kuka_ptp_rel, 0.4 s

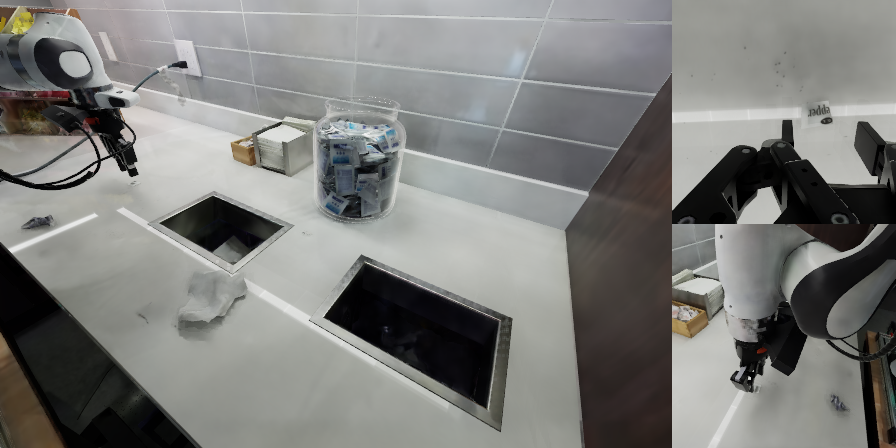R joints 22 17 10 -123 -6 141 36, 484 298 43, 0 0 -100, 2 100 0, 50. Camera 231 -575 399, 67 44 -60, 57 -82 3

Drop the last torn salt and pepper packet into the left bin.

PTP_REL {A1 -0.95, A2 2.38, A3 0.73, A4 -0.71, A5 -1.25, A6 3.13, A7 -4.92}
GRIP(49.7)
